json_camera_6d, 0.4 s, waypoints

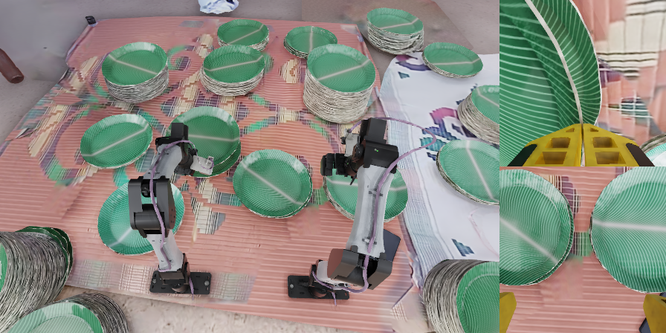R 287 9 824, 0 13 99, 100 6 -1, 94. L -225 3 1056, 8 27 96, -19 95 -25, 1. Camera 982, 0 -57 -82
{"right": {"position": [0.287, 0.009, 0.824], "rotation": [0.063, -0.990, 0.128, 0.998, 0.062, -0.012], "gripper": 0.094}, "left": {"position": [-0.225, 0.003, 1.056], "rotation": [0.978, 0.167, -0.124, -0.194, 0.949, -0.248], "gripper": 0.001}}

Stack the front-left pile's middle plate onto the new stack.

{"right": {"position": [0.286, 0.009, 0.824], "rotation": [0.063, -0.990, 0.129, 0.998, 0.062, -0.011], "gripper": 0.094}, "left": {"position": [-0.227, -0.010, 1.044], "rotation": [0.979, 0.166, -0.115, -0.187, 0.963, -0.197], "gripper": 0.000}}
